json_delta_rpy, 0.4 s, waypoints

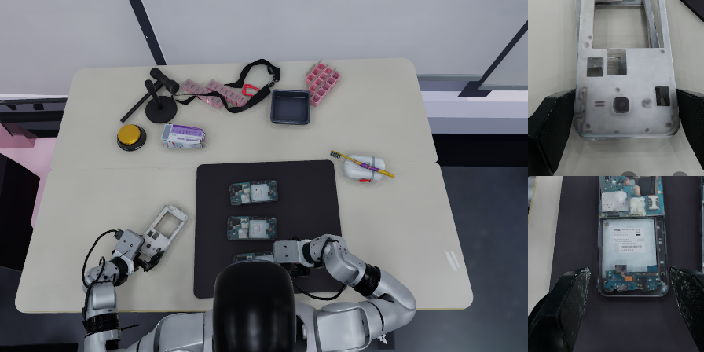R 160 -48 43, -4 65 -76, 100 4 -2, 57. L 222 284 26, 58 -44 -69, -60 -80 0, 69. Camera -1 -19 989, 38 0 -92, -5 -100 -2

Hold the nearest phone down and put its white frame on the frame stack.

{"right": {"position": {"x": 2.2, "y": -1.1, "z": 0.0}, "rotation": {"roll": -0.2, "pitch": -0.2, "yaw": -0.2}, "grip": 0.71}, "left": {"position": {"x": 0.8, "y": 1.8, "z": -2.1}, "rotation": {"roll": 0.4, "pitch": -0.3, "yaw": 0.4}, "grip": 0.64}}
